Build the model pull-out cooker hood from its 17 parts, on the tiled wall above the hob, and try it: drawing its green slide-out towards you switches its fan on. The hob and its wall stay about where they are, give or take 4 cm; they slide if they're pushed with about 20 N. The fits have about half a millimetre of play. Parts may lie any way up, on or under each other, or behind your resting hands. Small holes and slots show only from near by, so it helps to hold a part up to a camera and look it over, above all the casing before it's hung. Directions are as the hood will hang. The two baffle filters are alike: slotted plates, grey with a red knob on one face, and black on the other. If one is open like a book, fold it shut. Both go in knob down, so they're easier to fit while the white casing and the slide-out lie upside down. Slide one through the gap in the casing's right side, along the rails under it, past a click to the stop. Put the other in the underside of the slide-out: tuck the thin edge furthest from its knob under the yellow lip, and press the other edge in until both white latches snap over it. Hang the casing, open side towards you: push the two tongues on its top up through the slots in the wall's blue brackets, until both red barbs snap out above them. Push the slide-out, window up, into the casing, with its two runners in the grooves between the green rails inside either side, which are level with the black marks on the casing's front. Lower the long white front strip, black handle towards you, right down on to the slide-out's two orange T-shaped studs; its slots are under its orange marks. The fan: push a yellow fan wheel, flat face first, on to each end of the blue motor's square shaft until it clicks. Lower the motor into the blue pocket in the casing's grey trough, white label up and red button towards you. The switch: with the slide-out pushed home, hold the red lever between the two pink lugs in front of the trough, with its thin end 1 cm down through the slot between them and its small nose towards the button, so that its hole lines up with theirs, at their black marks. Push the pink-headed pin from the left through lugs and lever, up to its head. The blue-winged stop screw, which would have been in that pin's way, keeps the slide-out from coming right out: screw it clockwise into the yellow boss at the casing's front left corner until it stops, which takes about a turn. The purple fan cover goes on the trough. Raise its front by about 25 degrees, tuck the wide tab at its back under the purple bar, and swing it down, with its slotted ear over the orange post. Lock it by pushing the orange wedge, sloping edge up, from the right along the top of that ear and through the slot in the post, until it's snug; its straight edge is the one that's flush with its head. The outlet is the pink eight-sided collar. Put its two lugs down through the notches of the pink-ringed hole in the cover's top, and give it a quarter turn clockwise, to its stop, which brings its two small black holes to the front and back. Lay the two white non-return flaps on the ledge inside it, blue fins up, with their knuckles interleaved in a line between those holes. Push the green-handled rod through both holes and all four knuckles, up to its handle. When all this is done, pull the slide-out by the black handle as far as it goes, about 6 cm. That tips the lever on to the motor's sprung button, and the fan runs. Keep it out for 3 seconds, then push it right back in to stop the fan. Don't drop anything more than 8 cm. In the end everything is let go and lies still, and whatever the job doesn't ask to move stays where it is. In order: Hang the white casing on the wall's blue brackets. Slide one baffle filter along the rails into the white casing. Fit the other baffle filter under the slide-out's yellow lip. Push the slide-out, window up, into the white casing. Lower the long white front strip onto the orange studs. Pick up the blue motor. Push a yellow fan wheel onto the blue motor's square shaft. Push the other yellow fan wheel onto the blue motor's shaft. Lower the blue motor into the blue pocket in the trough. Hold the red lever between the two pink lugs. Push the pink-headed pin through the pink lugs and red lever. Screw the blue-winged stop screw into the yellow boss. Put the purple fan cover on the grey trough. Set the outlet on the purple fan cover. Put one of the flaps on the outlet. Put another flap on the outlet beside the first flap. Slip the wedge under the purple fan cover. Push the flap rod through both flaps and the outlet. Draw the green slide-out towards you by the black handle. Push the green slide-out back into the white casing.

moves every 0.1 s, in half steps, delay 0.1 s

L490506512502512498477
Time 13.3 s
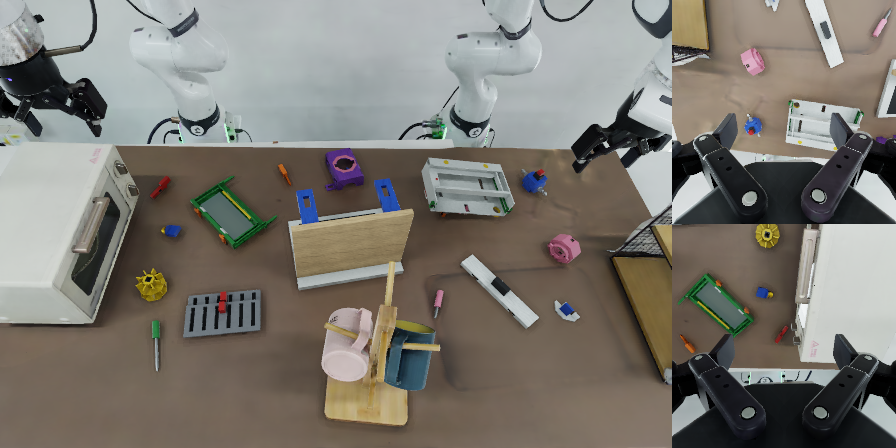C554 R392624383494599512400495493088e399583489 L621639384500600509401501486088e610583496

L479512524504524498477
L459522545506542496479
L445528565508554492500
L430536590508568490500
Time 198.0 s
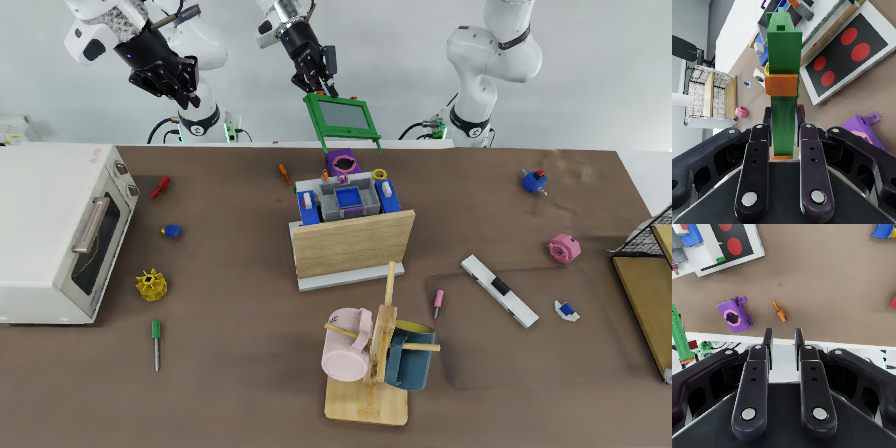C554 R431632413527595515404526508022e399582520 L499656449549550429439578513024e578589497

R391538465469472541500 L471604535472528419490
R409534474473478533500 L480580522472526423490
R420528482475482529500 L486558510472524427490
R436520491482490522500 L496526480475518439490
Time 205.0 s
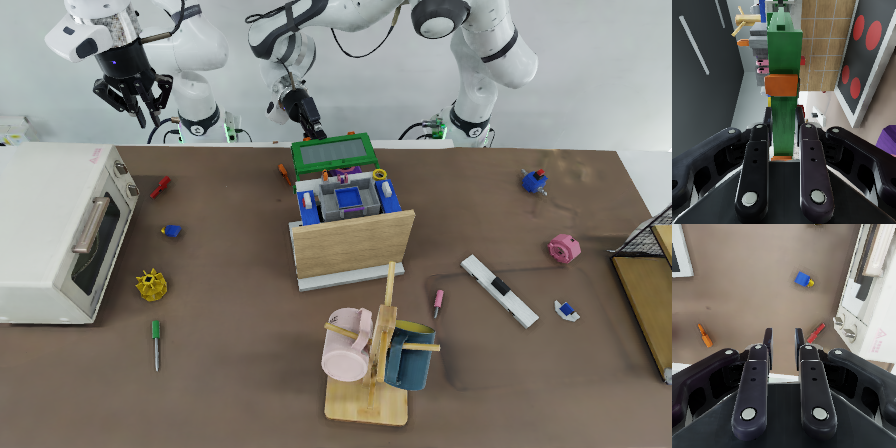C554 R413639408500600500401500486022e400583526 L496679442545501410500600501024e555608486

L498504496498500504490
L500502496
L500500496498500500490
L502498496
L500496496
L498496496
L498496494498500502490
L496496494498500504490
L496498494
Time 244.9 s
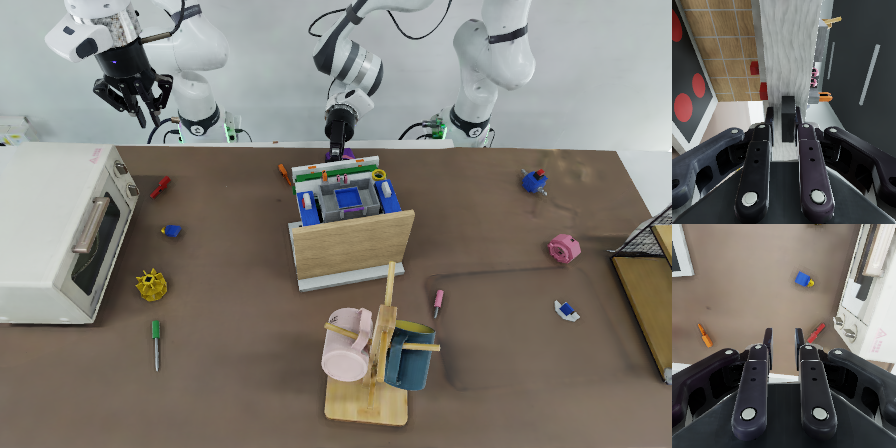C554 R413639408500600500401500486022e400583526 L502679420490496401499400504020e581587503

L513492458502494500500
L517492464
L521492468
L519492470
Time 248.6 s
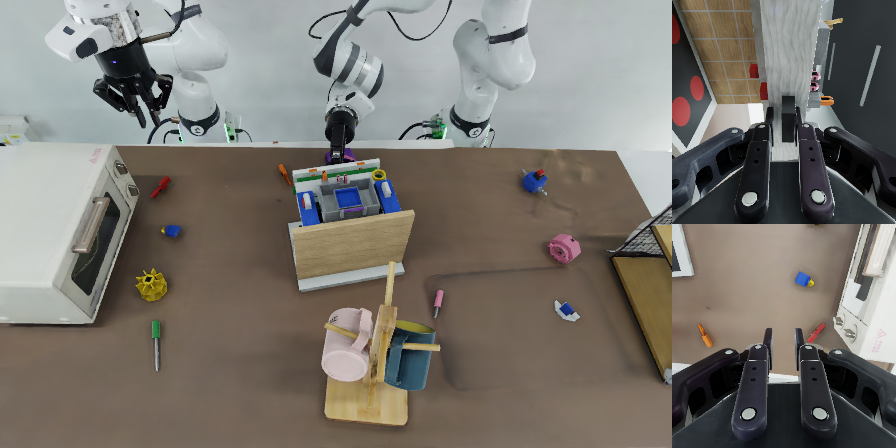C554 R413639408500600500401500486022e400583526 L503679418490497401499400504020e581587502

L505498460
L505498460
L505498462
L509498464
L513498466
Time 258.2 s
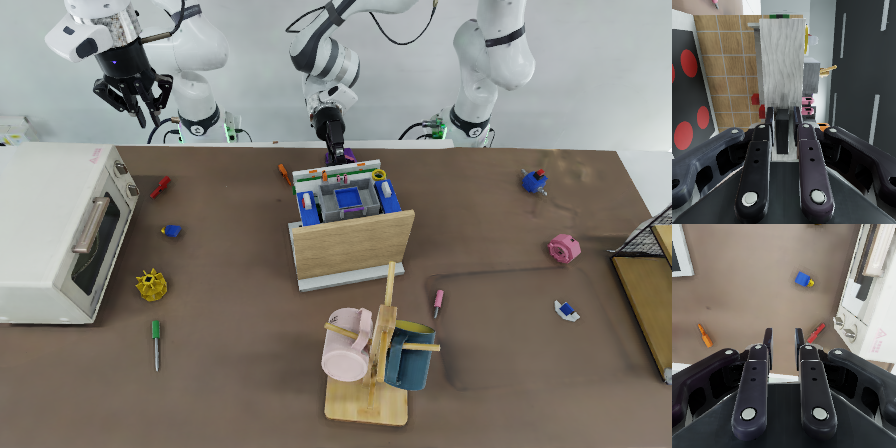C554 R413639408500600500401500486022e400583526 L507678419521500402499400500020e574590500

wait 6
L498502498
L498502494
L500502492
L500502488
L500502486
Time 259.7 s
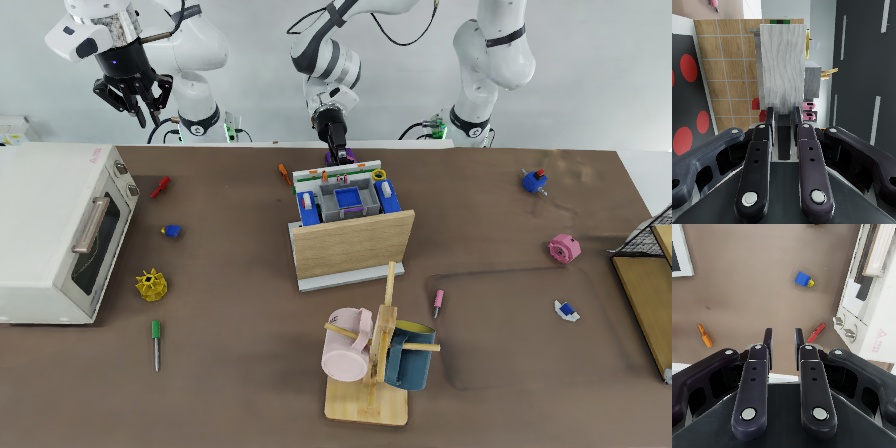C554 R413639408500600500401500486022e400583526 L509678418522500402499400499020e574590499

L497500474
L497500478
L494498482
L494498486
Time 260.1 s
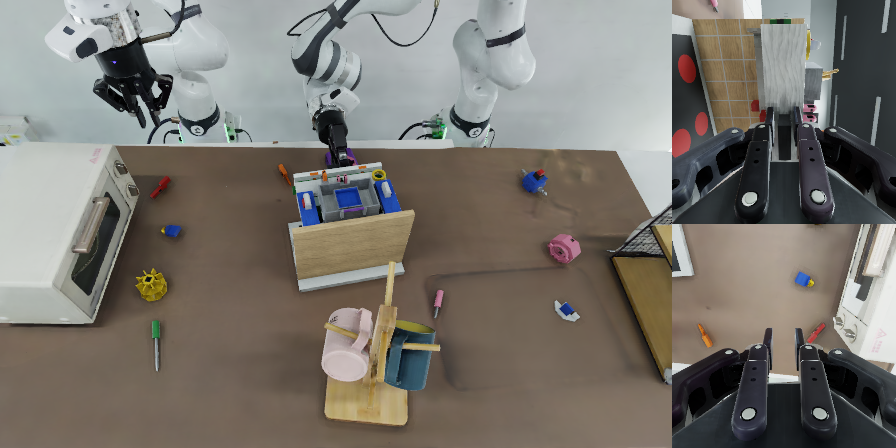C554 R413639408500600500401500486022e400583526 L509678416522500403499400499020e574590499

L492498488
L492498488
L492498488
L494498488
L496498492
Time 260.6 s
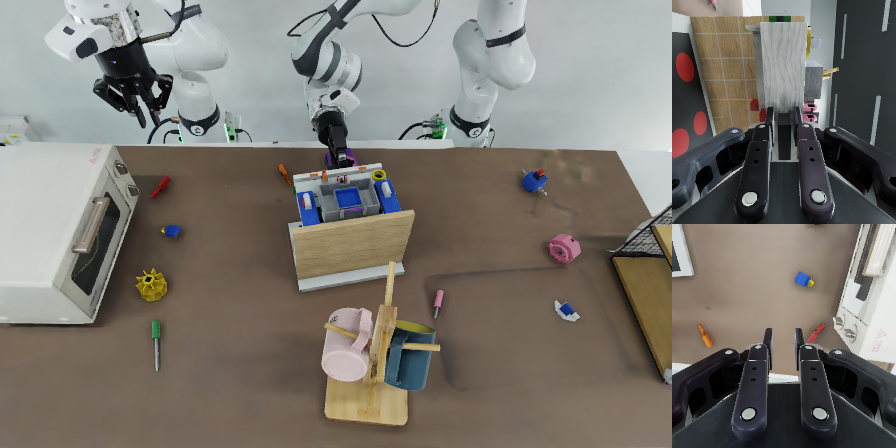C554 R413639408500600500401500486022e400583526 L509678416521500402499400499020e575590499

L498498492
L498498492
L498498492
L498498494
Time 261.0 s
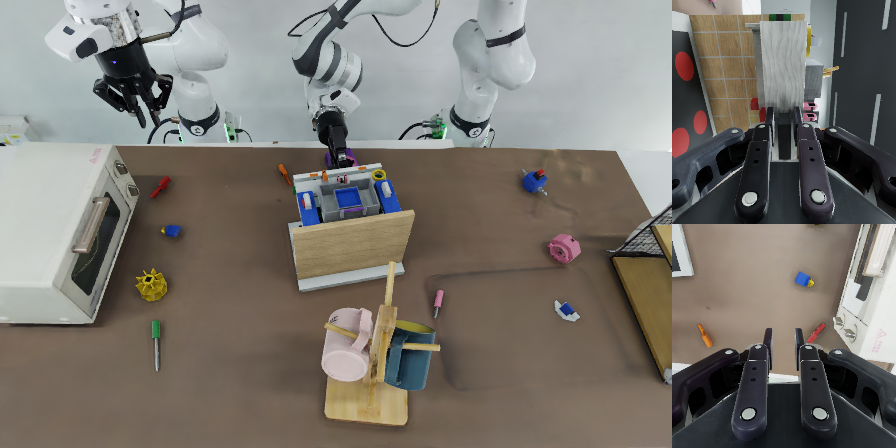C554 R413639408500600500401500486022e400583526 L508678416521500402499400500020e575590499

L498498494
L498498492
L498498494
L498498492
L498498492
L496498504
L496500516
L491500534
L489500554
L488492580500494500500
L492486602502488500500
L528472607508464498500
L554462599514444498500
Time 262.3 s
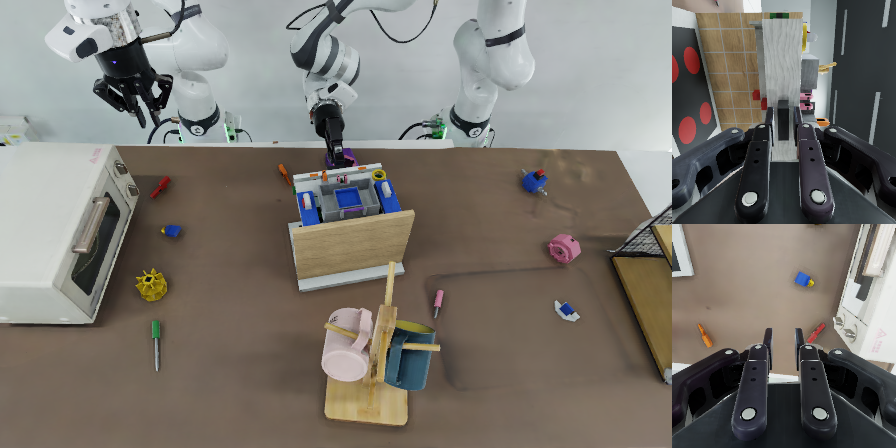C554 R413639408500600500401500486022e400583526 L507677425523501403499400499020e574590501

L586462582522424501500
L602470570526412503500
L617482561530408507500
L621494559532406509500
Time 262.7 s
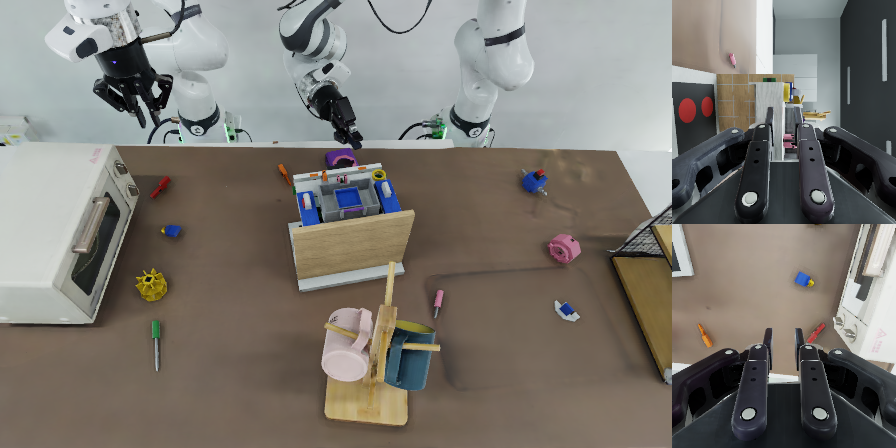C554 R413639408500600500401500486022e400583526 L519671434552509415503400492020e574590503

L625504555532406513540
L625506555532404517540
L625508555530404521540
L623506559525406525536
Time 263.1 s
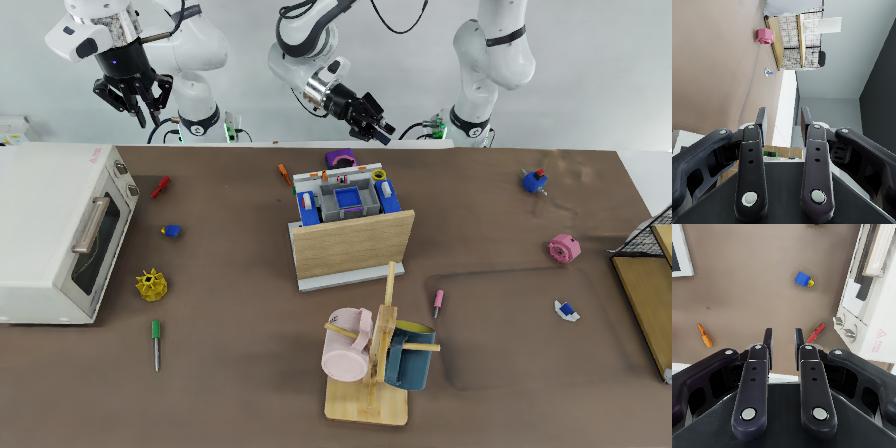C554 R413639408500600500401500486022e400583526 L541671438585526455520404482048e577589499

L621506561523406529523
L621506565521408530510
L617506567517408532500
L617508567515410534500
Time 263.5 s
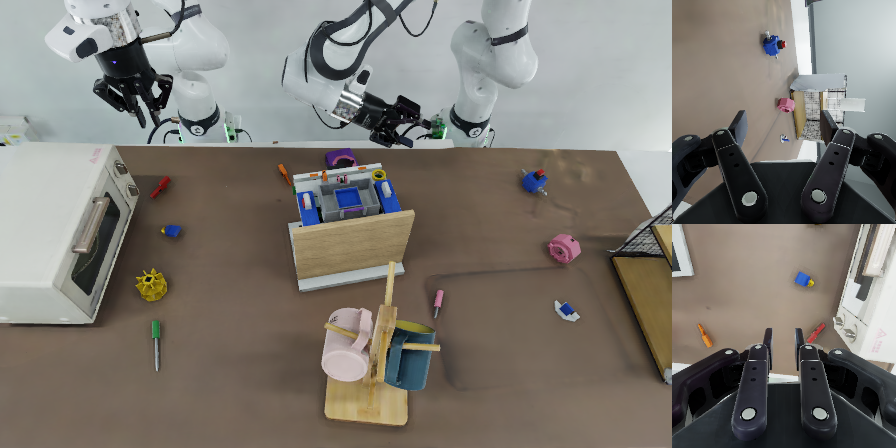C554 R413639408500600500401500486022e400583526 L558671440591541494540409486072e584587497

L613514567511412536500
L611518565509412540500
L605520564505412542500
L601522564503412542500
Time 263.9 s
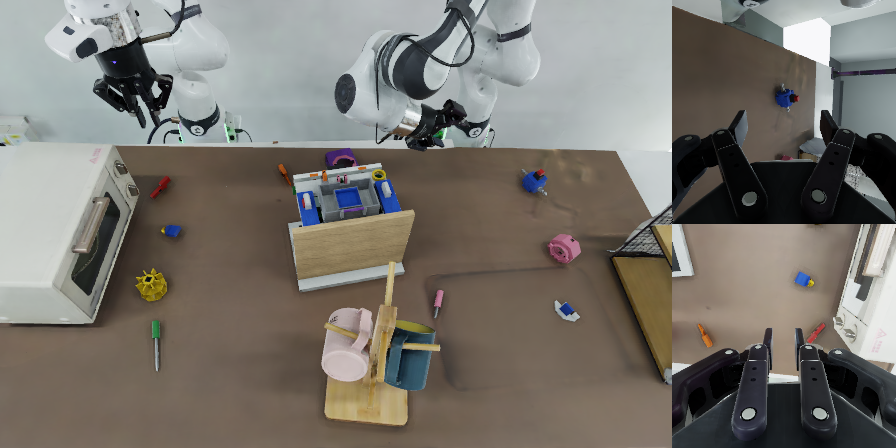C554 R413639408500600500401500486022e400583526 L578672443575556534558419504072e596584499

L595522560499412542500
L589522558495412544500
L583524554491412544500
L577522550489412544500
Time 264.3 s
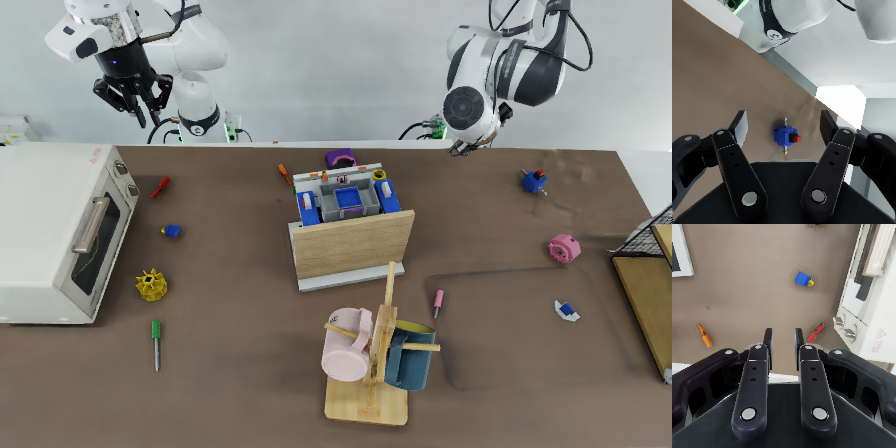C554 R413639408500600500401500486022e400583526 L599675446541570559566433533072e609582508

L571522546487414544500
L565522540485414544500
L561524531481414544500
L559522525479414544500
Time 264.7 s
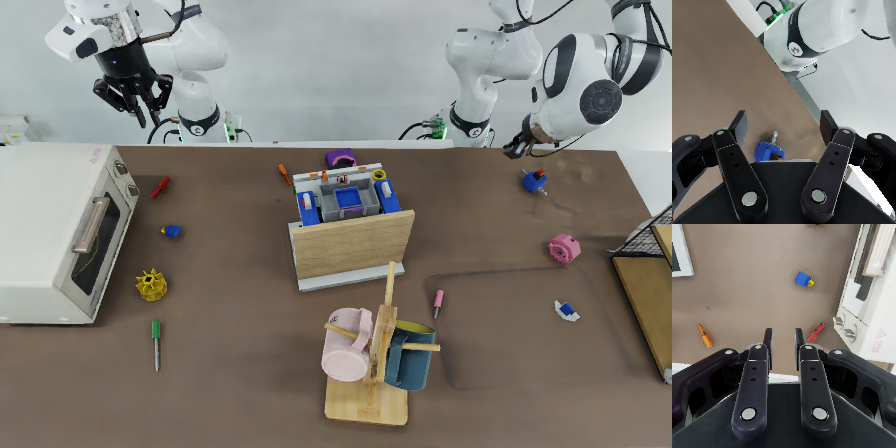C554 R413639408500600500401500486022e400583526 L617680450499579561556450566072e618582519

L560522517475416541500
L558522511473416541500
L556522503471418539500
L556524497469418539500
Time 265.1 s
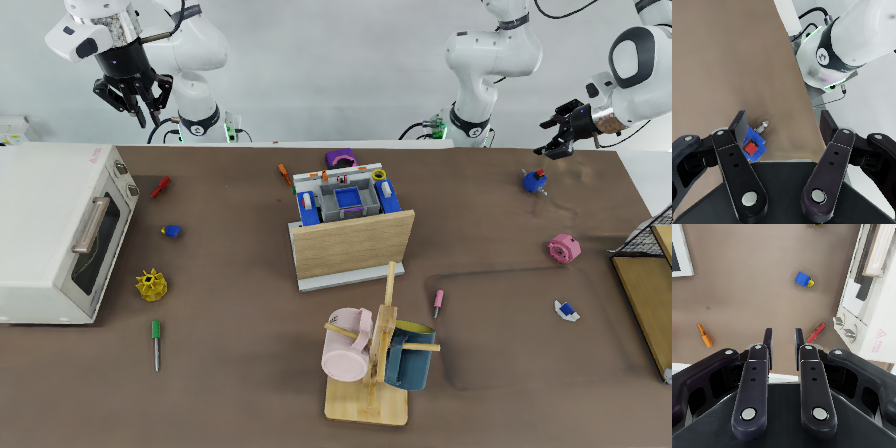C554 R413639408500600500401500486022e400583526 L634686453461583541528469591072e622584530

L554528489467418537500
L554532485467418535500
L544538479467422531500e495506524
L537542475469426529500e496504516
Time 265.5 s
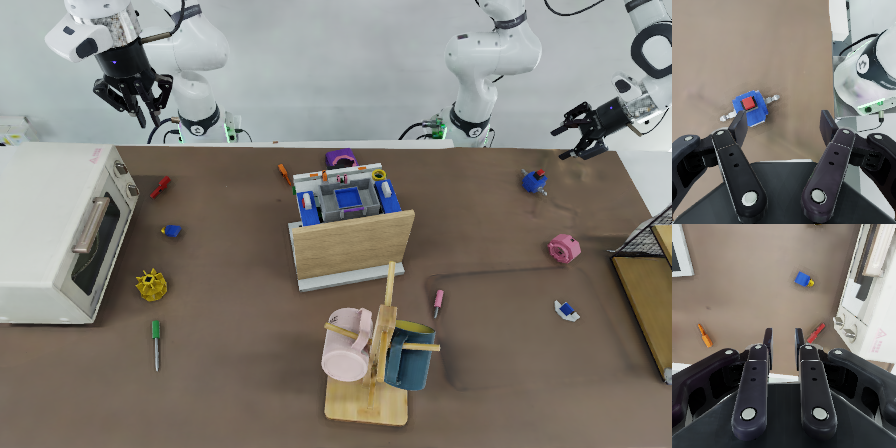C554 R413639408500600500401500486022e400583526 L648693454439579505491487599072e623586537

L517546470473438525500
L503552468480450522500
L481548466488468516500
L467542463496482512500
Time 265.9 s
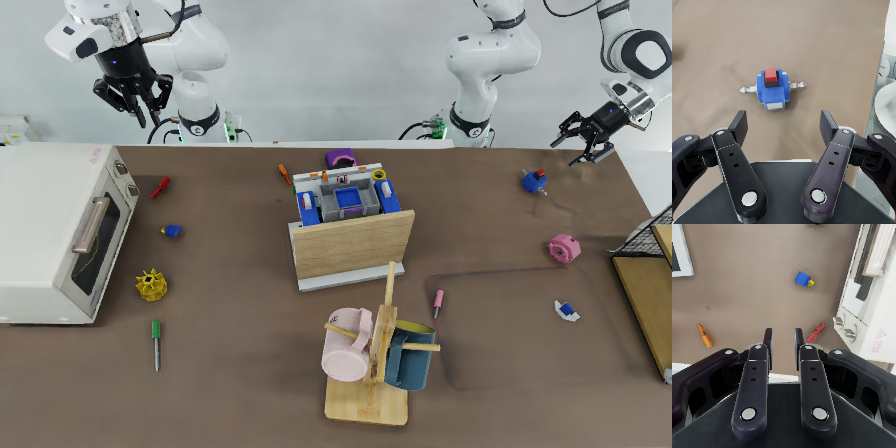C554 R413639408500600500401500486022e400583526 L653702453435571473461499592072e624588541

L471526467500490508500
L481512472502496506500
L493504476502498506500
L497498478502498506500
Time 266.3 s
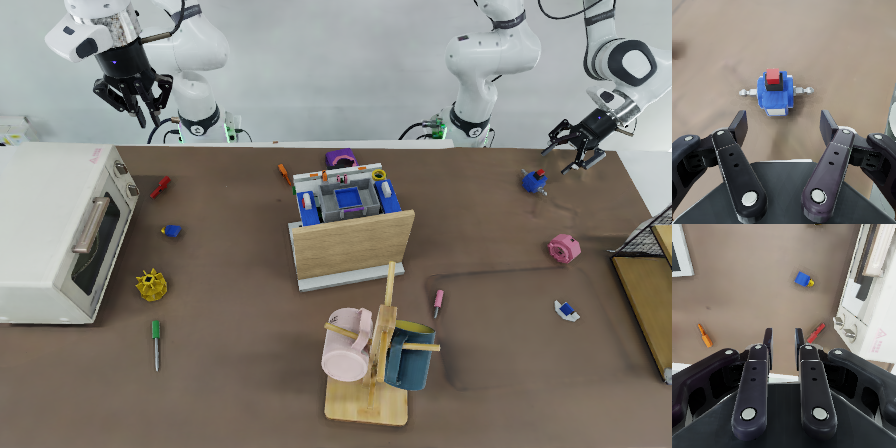C554 R413639408500600500401500486022e400583526 L649706451435569468456500590072e624588541

L499498478502498504500
L498498480
L500498482
L502498488
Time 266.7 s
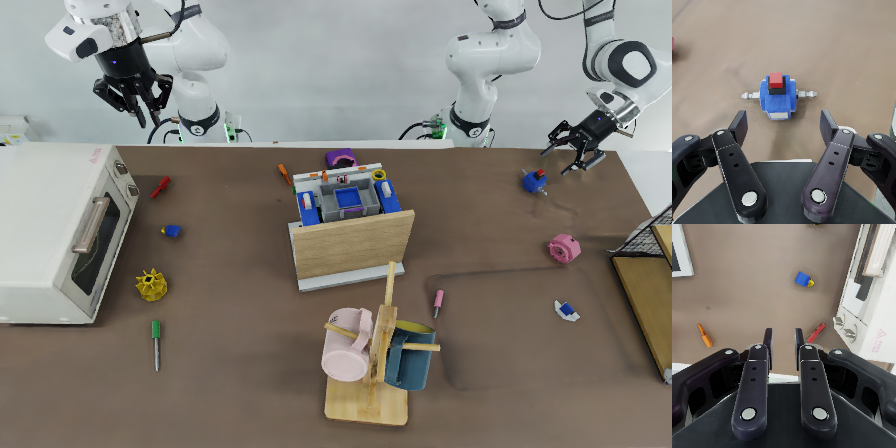C554 R413639408500600500401500486022e400583526 L648706450434568467455500589072e624587540

L504498492
L502498498
hold
L496494502
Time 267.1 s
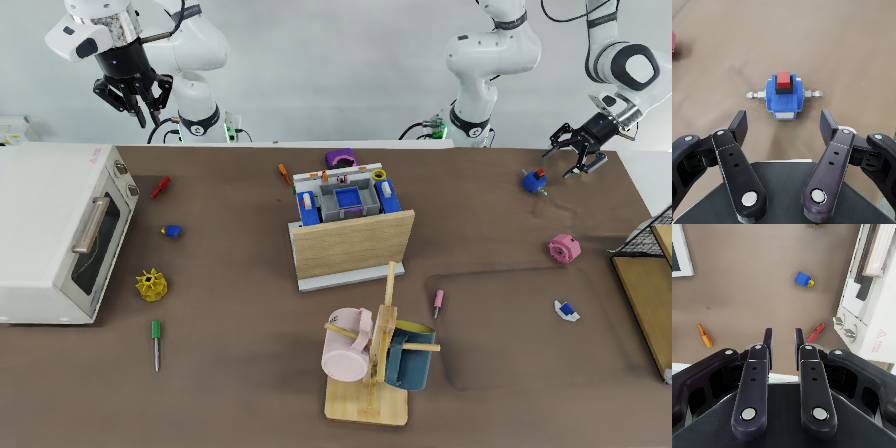C554 R413639408500600500401500486022e400583526 L649707448435569469455499589072e625586536

L496492502
L496492502
L498494502
L498494502
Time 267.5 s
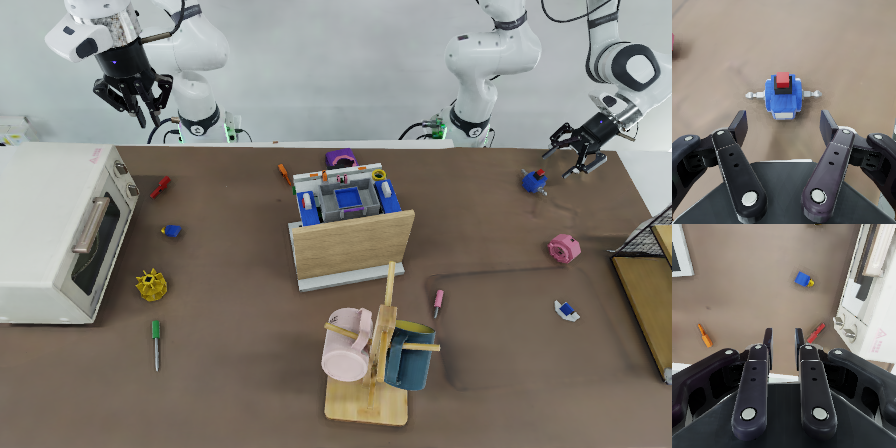C554 R413639408500600500401500486022e400583526 L649707449434569469456498590072e625586535

L498496502
L498496500
L500496500
L488506496
L478516489
L472524487
L468532485500500502500
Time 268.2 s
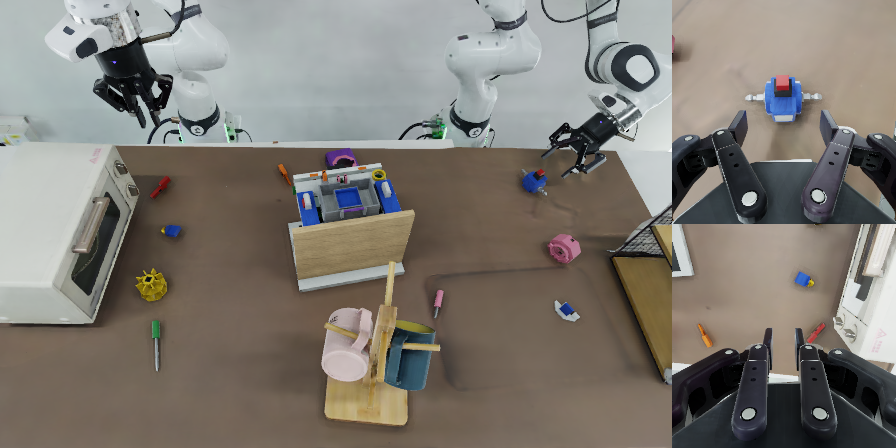C554 R413639408500600500401500486022e400583526 L648707448433568468456498590072e625586535

L470536483
L474540485
L480542490504500494500
L484542492504500494500
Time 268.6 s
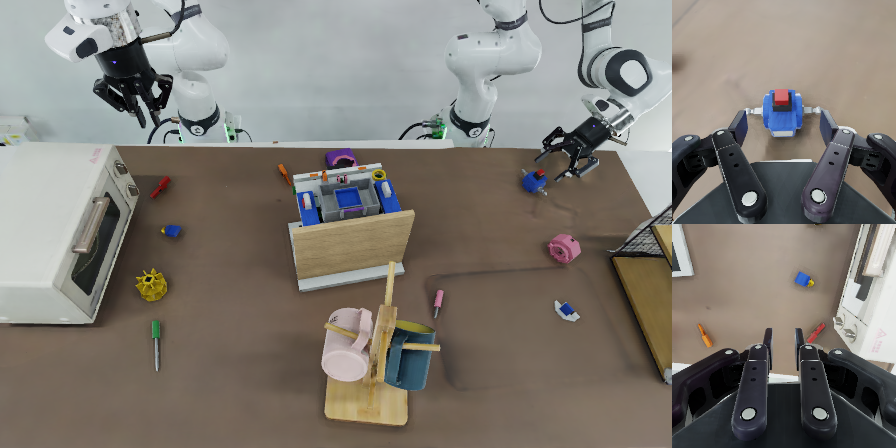C554 R413639408500600500401500486022e400583526 L643709446432565467455499589072e626586535

L490536496504500494500
L496532498504500494500
L500528500504500494500
L502526498504500494500
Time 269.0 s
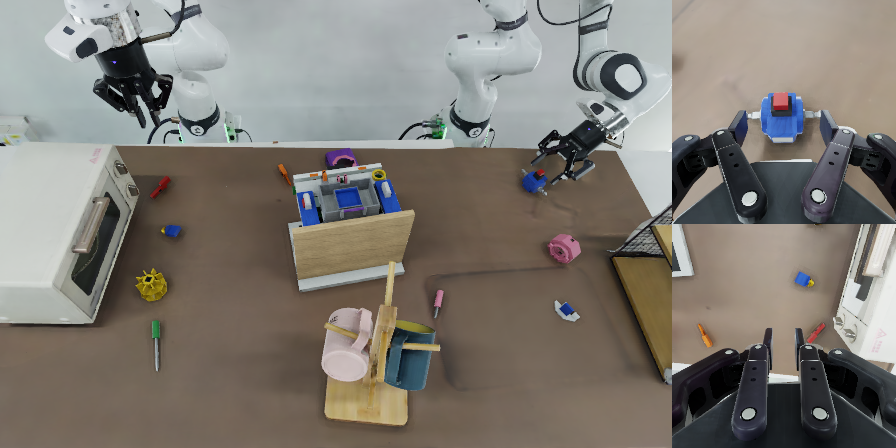C554 R413639408500600500401500486022e400583526 L642710445432566467455499589072e626586534

L500524500504502494500
L500524500504502496500
L500522500504502496500
L500518500
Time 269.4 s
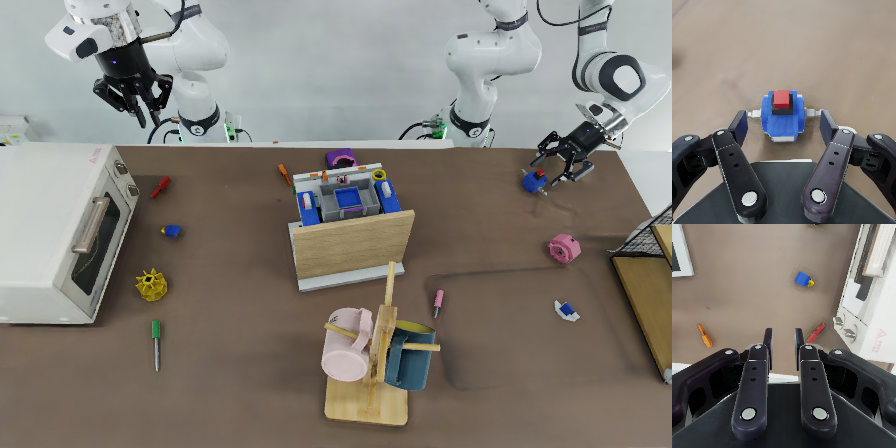C554 R413639408500600500401500486022e400583526 L642711445433567467455499589072e627586533

L502510500
hold
hold
L502494498
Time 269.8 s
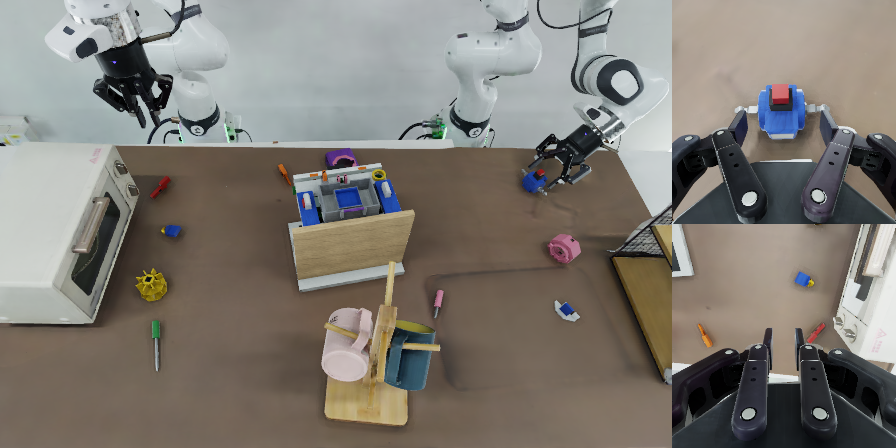C554 R413639408500600500401500486022e400583526 L641714446434568469456498590072e627585531

L502494498
L502494498
L502494498
L502494498
L500494498
L500494500
L498496500
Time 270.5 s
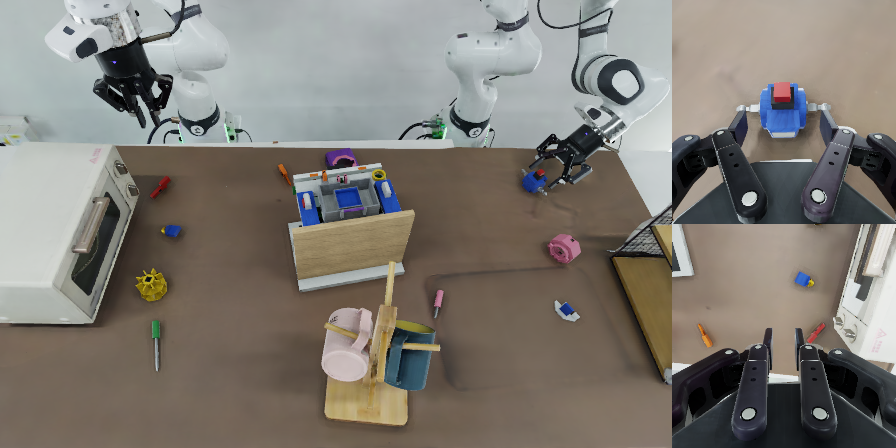C554 R413639408500600500401500486022e400583526 L642714445434568469456498590072e627585530

L498496500
L498496500500500502460
L498496500500500502460
L498496500500500502460
L496496500500500502460
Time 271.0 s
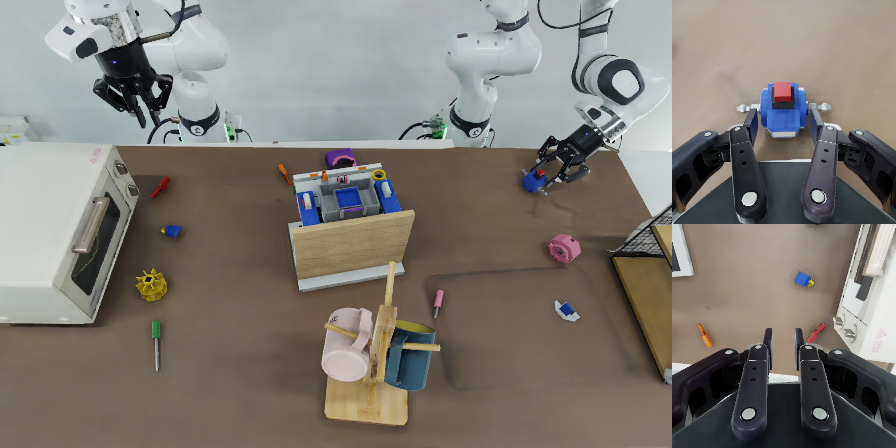C554 R413639408500600500401500486022e400583526 L642714445434568469456498590048e627585530

L496496500500500502460
L496496500500500502460
L498496500500500500460
hold
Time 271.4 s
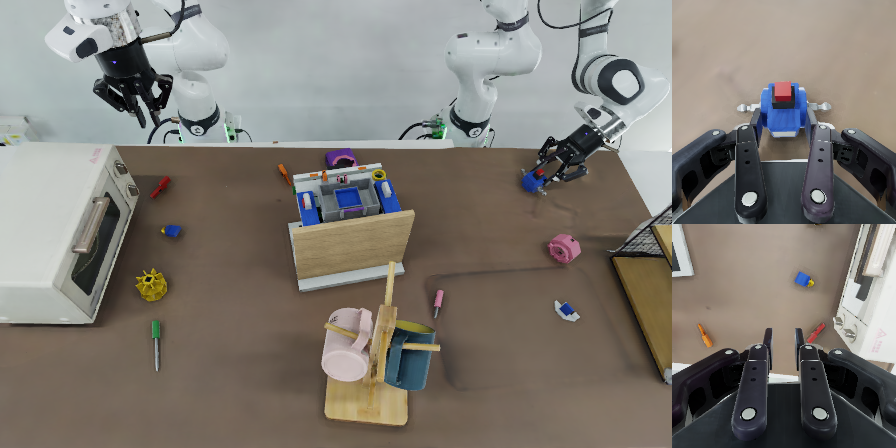C554 R413639408500600500401500486022e400583526 L642714445434568469456498590043e627585531

hold
hold
hold
hold
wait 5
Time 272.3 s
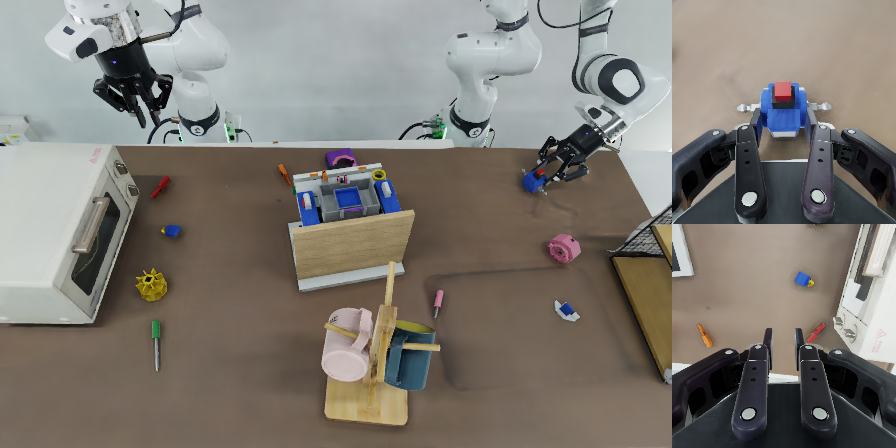C554 R413639408500600500401500486022e400583526 L642713445434568468456499590043e627585531

hold
hold
L498502502
L498502502
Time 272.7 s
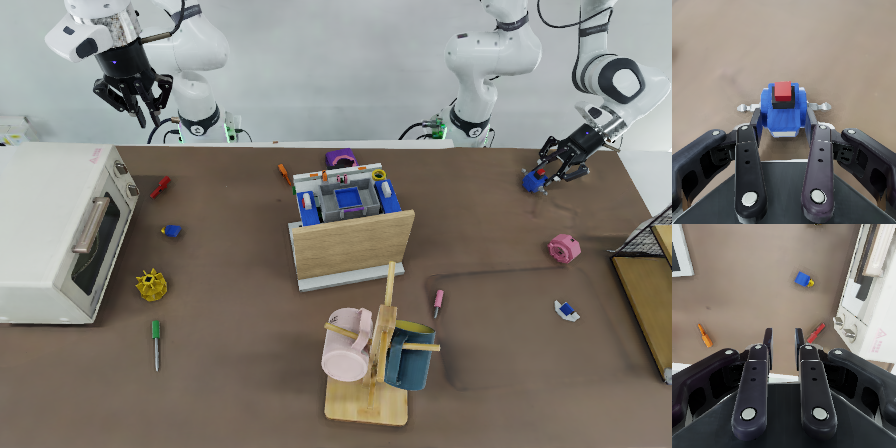C554 R413639408500600500401500486022e400583526 L642713445434568468455499590043e627585531

L498502502
L498502502
L498502504
L500492502
L500480502
L500462502
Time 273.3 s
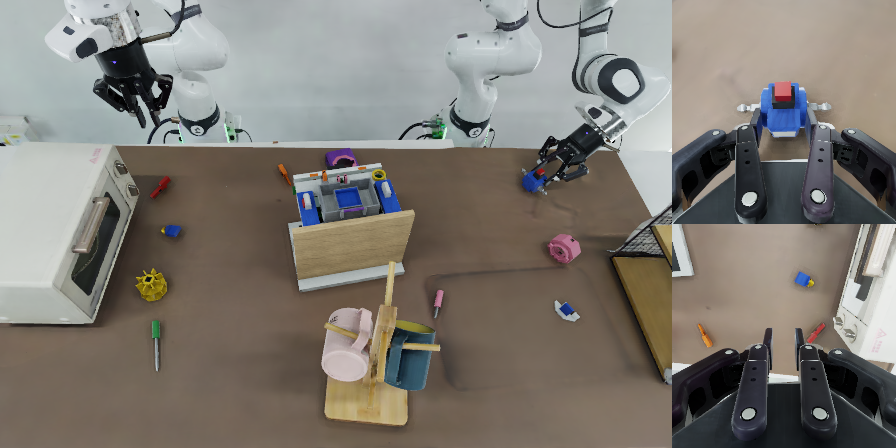C554 R413639408500600500401500486022e400583526 L642713445434568469456498590043e627586532

L500446500
L500422498500496502490
L500404496504492502490
L486404486522476501490
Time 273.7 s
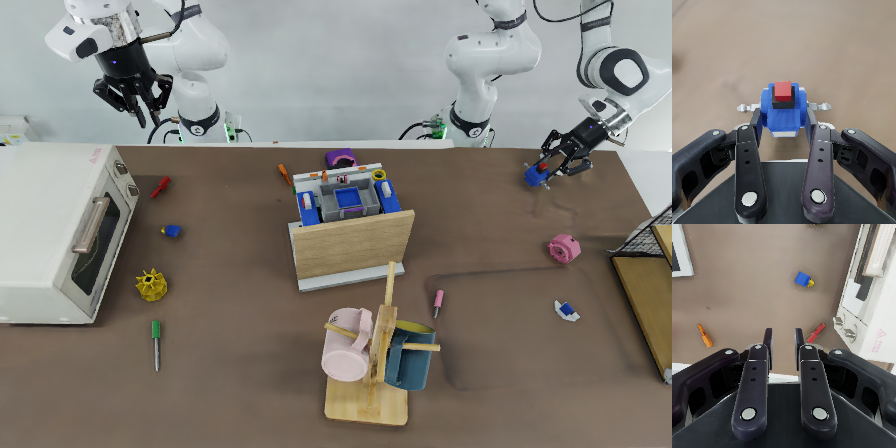C554 R413639408500600500401500486022e400583526 L641706445434569470455496589043e623587538

L471410475540462501490
L453432467554450501490
L439456465562446501490
L433478464566444504490
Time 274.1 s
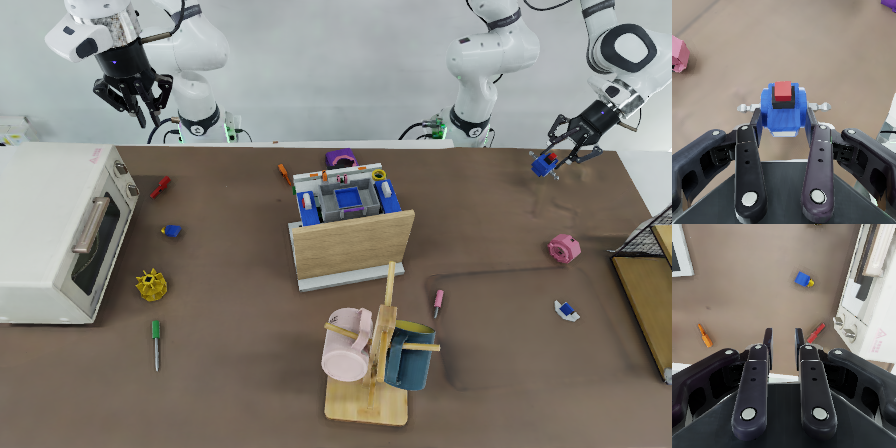C554 R413639408500600500401500486022e400583526 L638692441440575471438479575043e614589547

L433490464568442504490
L433498460568442506490
L433500454568440508490
L433502448568440510490
